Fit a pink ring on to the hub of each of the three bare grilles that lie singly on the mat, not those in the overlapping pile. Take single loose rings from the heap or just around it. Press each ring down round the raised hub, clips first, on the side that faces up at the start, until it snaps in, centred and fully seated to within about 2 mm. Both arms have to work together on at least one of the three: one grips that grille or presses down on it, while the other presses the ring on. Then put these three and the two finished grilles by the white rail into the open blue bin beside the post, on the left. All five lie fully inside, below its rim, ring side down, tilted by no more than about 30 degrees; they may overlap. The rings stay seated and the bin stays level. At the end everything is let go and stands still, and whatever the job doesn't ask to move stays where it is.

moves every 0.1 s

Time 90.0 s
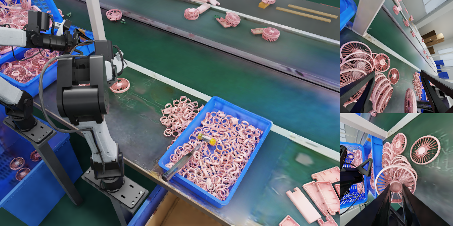C548 R435663444459561568555576465025 L418654477575546547561424477097

R523467513523504526490 L538481486494506472500
R523466510526502526490 L536483486493507473500
R522464507527500524490 L535486485492509474500
R518463501530496523490 L534490484490510475500
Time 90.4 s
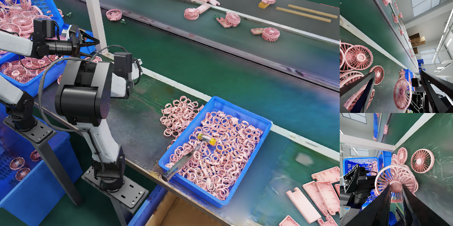C548 R446660445456539581533591474025 L429653471587531537540410482097

R515464497531492521490 L533490484489511476500
R511467491531488519490 L533488483490513477500
R508465486532486516490 L533487482490514478500
R499464489527486510490 L531487481491515480500
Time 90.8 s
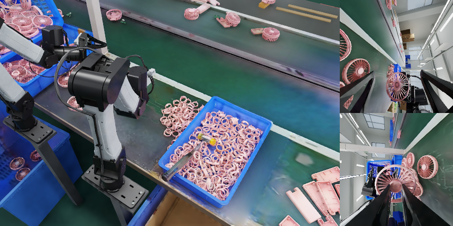C548 R455659444450513585514599493025 L439655465596518523520402494097

R492465491522488504490 L527487482492514482500
R488468494517490500490 L522487485494512485500
R490479494511493500490 L513487490497508489500
R492488496507494500490 L509488491499507492500
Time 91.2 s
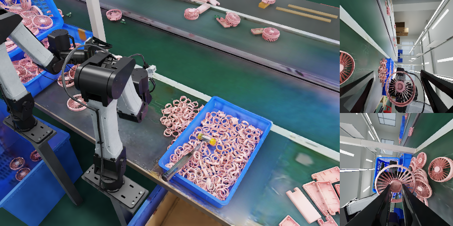C548 R454653443445501584512599506025 L446654461599509512509400501097

R493493496504495500490 L508489491501506493500
R494495497503496500490 L509494490500507495500
R494497497503496500490 L509497491500506496500
R494497497503496500490 L508497492500505497500
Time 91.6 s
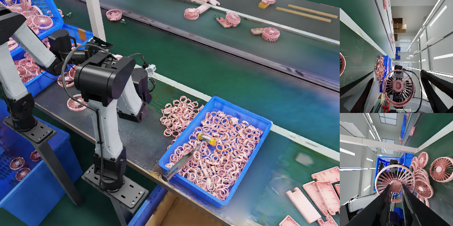C548 R453652442444500583512599508025 L448652459600504507504400503097

R494497497502496500490 L508497493500505497500
R495498497502497500490 L508498493500505497500
R495498497502497500490 L506498496501504497500
R495498497502497500490 L504498498501503497500
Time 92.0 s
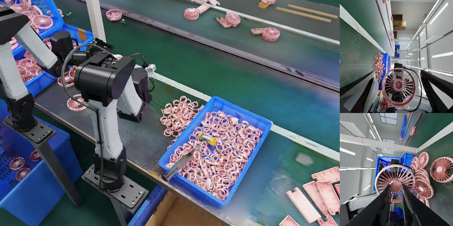C548 R453651442444500583512599509025 L450653456600503502503400504097

R495498497502497500490 L503496500502502497500
R495498497502497500490 L502496501502501498500
R495498498501497501490 L502497501
R496499499 L502497501
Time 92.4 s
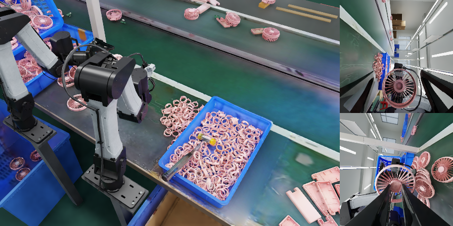C548 R453651442443498582512599510025 L450652456600502502502400505097

R497500499 L502497501
L502497501
L502497501
L502497501
L502497501
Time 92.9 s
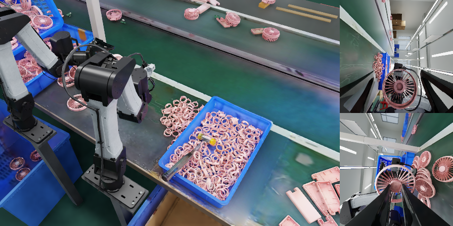C548 R453650442443498582511599510025 L450652456600502502502400504097

L502498501
L502499501
hold
hold
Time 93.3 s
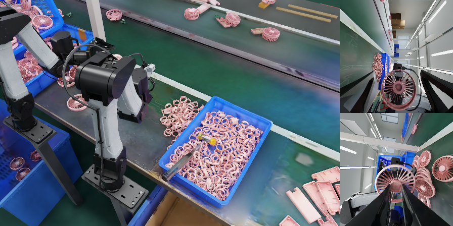C548 R453651442442498582511599510025 L450651456600501501501400503097

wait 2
L505500493500503500500
L510499484501506499500
L509499485501506499500
L507499484501506499500
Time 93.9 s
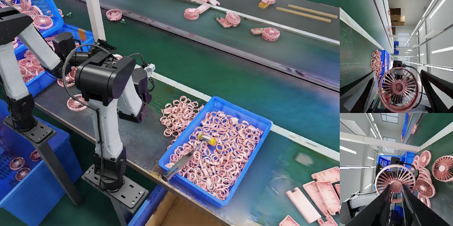C548 R453651442442498582511599510025 L453651452600500495501400502097

L505499486500506500500
L504499486500506500500
L500499486500508500500
L496499488500508500500
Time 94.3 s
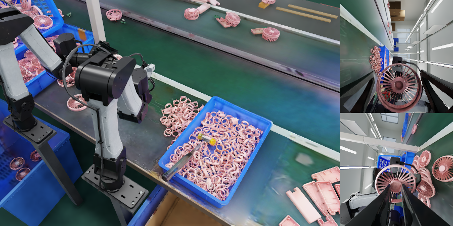C548 R453651442442498582511599510025 L454651448599500489500400502097

L495499490500508500500
L496499492500506500500
L495499493500506500500
L494499494500506500500
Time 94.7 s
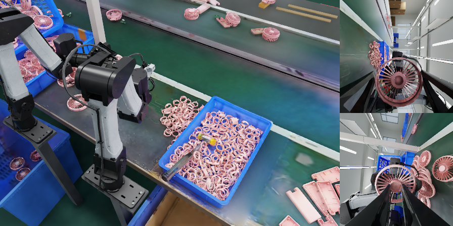C548 R453651442442498582511599510025 L454651444598500481500400502097

L493499493501506500500
L493499495501506500500
L495499497500504500500
L496499499
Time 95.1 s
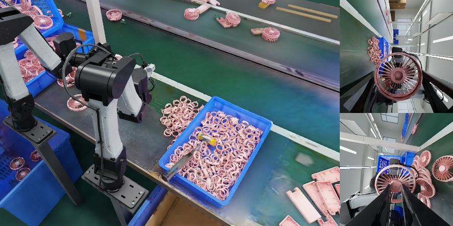C548 R453651442442498582511599510025 L453651442597500475500400502097

L497500501
L497500502
L497500502
L498500503
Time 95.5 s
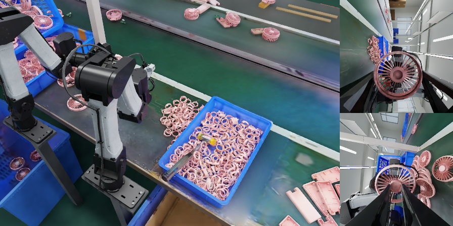C548 R453651442442498582511599510025 L452651442597500474500400502097

L498500503
L498500503
L498500503
L498500503
L498500503
L499500502
hold
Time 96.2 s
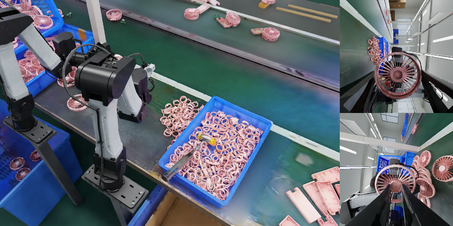C548 R453651442442498582511599510025 L452651443597500475500400502097

hold
hold
L499500500500500500479
L499500500500500500479
L499500500500500500488
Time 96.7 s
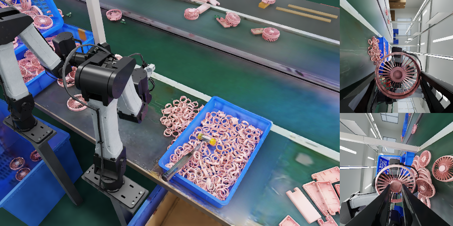C548 R453651442442498582511599510025 L452651443597500475500400502088

L500500500500500500489
L500500500500500500489
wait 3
R501500500501500500538
R501500500501500500538
R500500500500500500525
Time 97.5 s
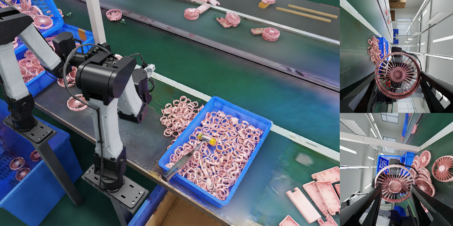C548 R453651442442498582511599510062 L452651443597500475500400502088

hold
hold
hold
hold
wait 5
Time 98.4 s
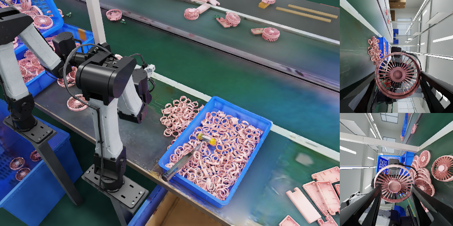C548 R453651442442498582511599510062 L452651443597500475500400502088

hold
hold
hold
hold
R511501493499505497500 L489501510502496501490
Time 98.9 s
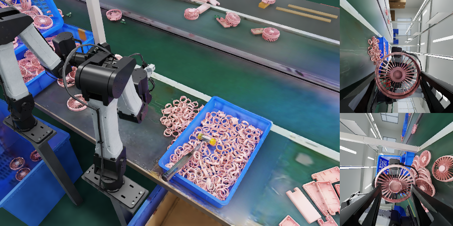C548 R453651442442498582511599510062 L452651443597500475500400502088

R521502485497510495500 L477501521504493502490
R524503482496512494500 L473501524505492502490
R525507485493514490500 L477502518508490504490
R524514490488515487500 L482506512510487507490
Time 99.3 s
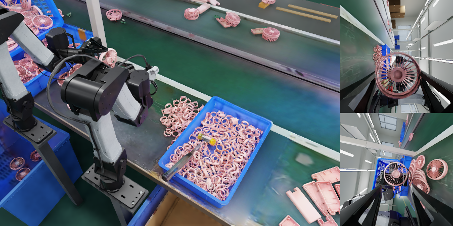C548 R458648436451503587518598507062 L444649451599502486502400496088

R526519490484516484500 L483509512512484509490
R528524490481517483500 L481513516512480512490
R529530490478516482500 L480519520511480515490
R530529490476515481500 L479522521511480517490
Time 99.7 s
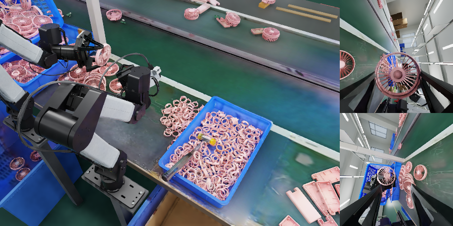C548 R464649433464517592532595494062 L440648456600509502509402483088

R532526488476512480500 L478523522511481520490
R532524486475510480500 L477521524511482521490
R532524484474508480500 L476518526512484523490
R530524482474506481500 L475515527513486525490
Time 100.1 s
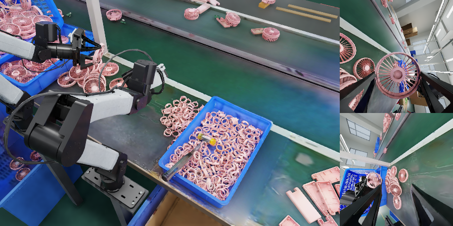C548 R474653430482544588548582469062 L432652464594526523532409475088

R530522480474503481500 L474515526512489527490
R530519478474502481500 L473516524510491528490
R529518478473500481500 L471517523509493529490
R529519478472499482500 L471517522508494530490
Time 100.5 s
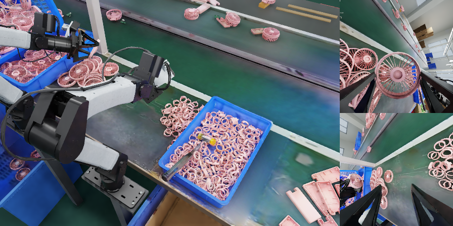C548 R482656425494564577560563452062 L425652473582543536555422469088

R529520477471497484508 L470518522507496531490
R529519477471495485508 L470519522506497532490
R528517476471493486505 L469520521505499532490
R527515476471491488500 L468519519504502533490
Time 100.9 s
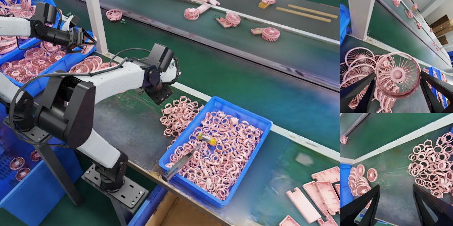C548 R491660420503581558570540441070 L418654481567561543574442466088

R527515475471489489500 L468517519502505532490
R527514475471489490500 L468516518500507532490
R525517474471488491500 L468516519499508532490
R525519474471488491500 L467516518497509532490
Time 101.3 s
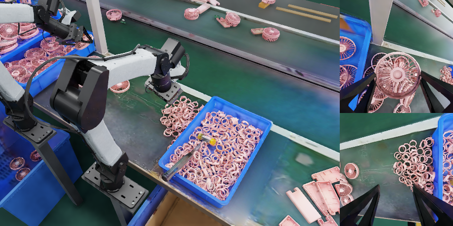C548 R499663415507593537578518440070 L410656490550576542585465461088

R520529477475490493500 L465516521497510531490
R516537480479492495500 L463516523496510529490
R511533485485494497500 L468514516496508524490
R508524488490496498500 L469514517496507520490
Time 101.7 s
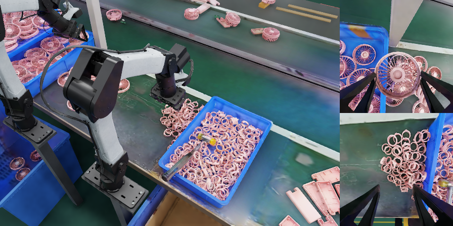C548 R503670412509597522583505444070 L402658500535585539588484456088

R505514492494498498500 L470512519496506517490
R504508495496499499500 L469511527496506516490
R503508496496499500500 L476510519497505513490
R502507496496499500500 L478509518496504509490
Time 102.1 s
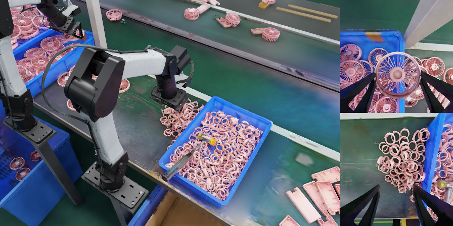C548 R504672411511597520584502446070 L394660510525589538588496452088

R501507496496499501500 L478509519496504506490
R501507496496500501500 L475508529496503505490
R501507496496500501500 L480509521496502504490
R501507496496500501500 L484518517495503503490
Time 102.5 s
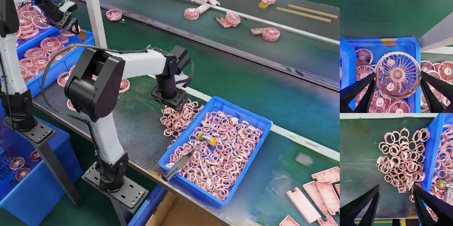C548 R504672411511597520584502446070 L386661520522590538588499452088

R501507496496500501500 L486525515495503502490
R501507496497500501500 L487527517496503501490
R501507496497500501500 L490536511496503501490
R501506496497500501500 L496537505497503500490
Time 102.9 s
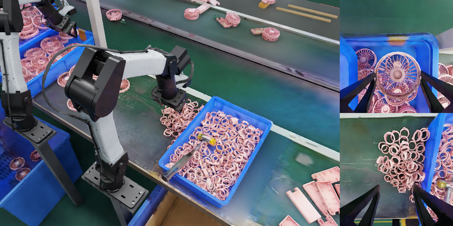C548 R504672411511598519584501446070 L381669526520591536588499452088

R501506497497500501500 L501535502499503500490
R501506497497500501500 L503535498498503499490
R501506497497500501500 L503534496497502500490
R501505497 L502531496497502500490
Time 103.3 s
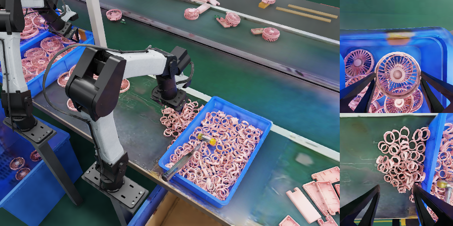C548 R504673411511598519584501446070 L381676527520591536587500451088

R501504497 L502527496498502500490
R501503497 L502524495498502500490
R500502498 L502520495497502500490
R500501498 L502520494497502500490
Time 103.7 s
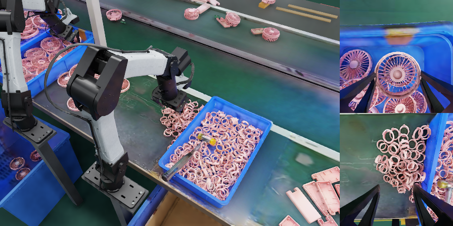C548 R505674410510598517584501446070 L381679527521590537587500451088

R500501498 L502521493496502500490
L502523492496502500490
L502524492495502500490
L502521491495502500490
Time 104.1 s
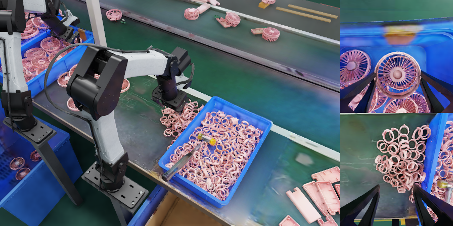C548 R505674410510598517584501446070 L381682528521590537587501451088

L502518491496502500490
L502515491496502500490
L502514491496502500490
L502512491496502500490
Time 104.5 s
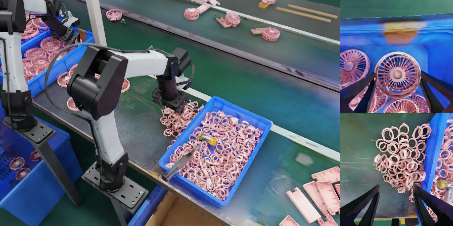C548 R505674410510598517584501446070 L381683528521590537587501451088

L502512491496502499490
L502512491496501499490
L502512491496501500490
L501513491496501500490
L501512491495501500490
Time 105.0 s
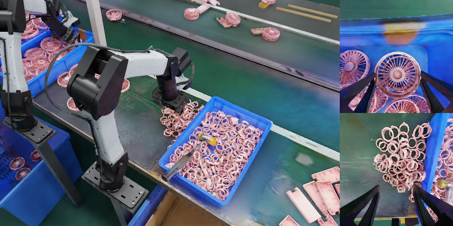C548 R504674410510598516584501446070 L382683528521590538587501451088

L501512490495501500490
L501512490495501500490
L502512490495501500490
L502512490495501500490
L501512490495501500490
L501512490495501500490
L502512490495501500490
L501512490495501500490
L501512490495501500490
L502512490495501500490
L501512491495501500490
L501512490495501500490
L502512490495501500490
L502512490495501500490
L501512491495501500490
L502515490495501500490
L502518490495501500490
L502519489495501500490
L502522489495501500490
L502523489495501500490
L502522490495501500490
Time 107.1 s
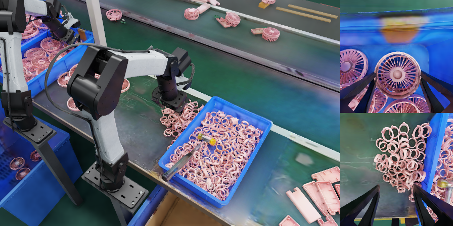C548 R504674410510598516584501446070 L382684527521590538587501451088

L502522490495501500490
L502523489496501500490
L502522489496501500490
L502523489495501500490
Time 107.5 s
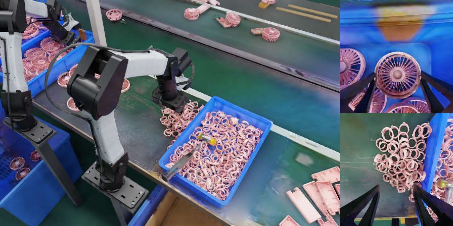C548 R504674410510598516584501446070 L382687527521590538587501451088

L500500500500500500490
hold
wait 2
R500500502500500499465 L500501499500500500514
R501500504500499497465 L500501499500500500510
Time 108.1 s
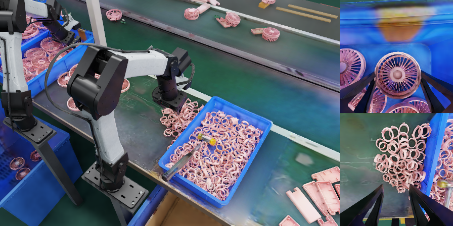C548 R505674410510598516584500446046 L382686528521590538587501451093

R501500506499499496481 L500501499499500500508
R501500507499500495500 L500502497
R501501508500500496500 L500487497
R500500508500500496500 L500472497
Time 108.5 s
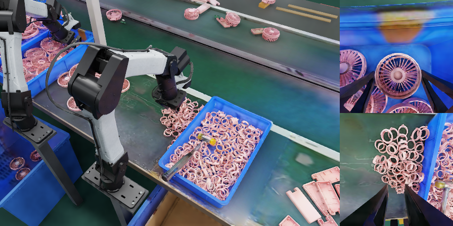C548 R505674410513598515584497446036 L382686528521590539587501451097

R501500507501501496500 L500458497
R500500507501501497500 L500462495
R500500507501501497500 L501458489
R500500506500501497500 L501456483497500499500
